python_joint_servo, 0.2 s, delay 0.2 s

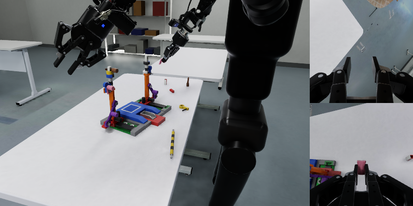R joints 110 -40 -41 113 -23 -15 -36, 419 -209 206, 59 2 -81, -10 -99 -10, 15. L joints -138 40 81 -90 -105 25 -1, 452 472 327, 53 39 -75, 39 67 63, 37. Camera 28 912 470, 34 -85 -40, -93 -37 0
right.servo_j([1.923, -0.697, -0.712, 1.977, -0.393, -0.255, -0.636])
right.gripper.move(0.015)
left.servo_j([-2.417, 0.694, 1.422, -1.566, -1.832, 0.441, -0.009])
left.gripper.move(0.037)

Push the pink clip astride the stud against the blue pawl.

right.servo_j([2.065, -0.562, -0.692, 1.958, -0.112, -0.208, -0.648])
right.gripper.move(0.000)
left.gripper.move(0.038)
